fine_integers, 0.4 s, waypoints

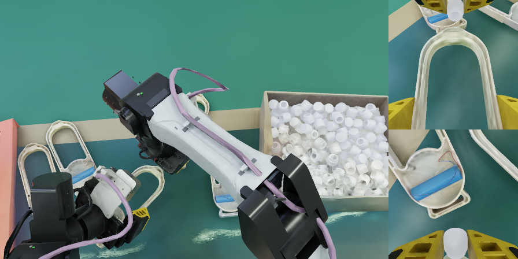R 365 44 68, 7 -11 -99, -75 -66 2, 19. L 286 131 63, 52 -55 -66, -72 -69 1, 68. Camera 57 24 806, 44 -4 -90, -9 -100 0
36509,4376,6755,27964,-12539,1759,1895,28645,13109,6290,23808,-10153,10801,6795

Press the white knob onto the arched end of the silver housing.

35474,5604,6693,28231,-11966,1729,606,28689,12877,6371,23662,-10355,10775,5456
